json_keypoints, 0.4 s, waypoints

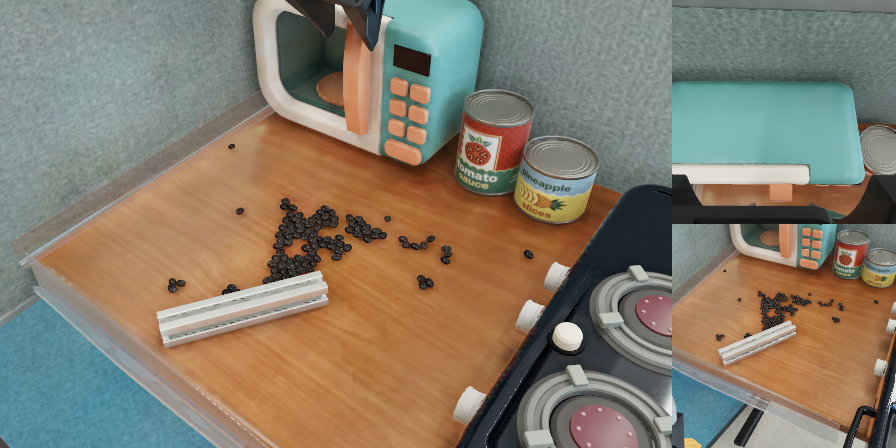R 487 114 146, 65 4 -76, 6 -100 0, 46. Camera 51 -240 393, 58 49 -65, 64 -77 -1
{"arm": {"points": [409.8, 108.9, 237.6, 485.2, 146.7, 146.0, 489.3, 80.9, 146.0]}}

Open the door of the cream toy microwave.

{"arm": {"points": [423.1, 113.0, 219.3, 497.8, 149.4, 126.7, 500.6, 83.6, 126.5]}}
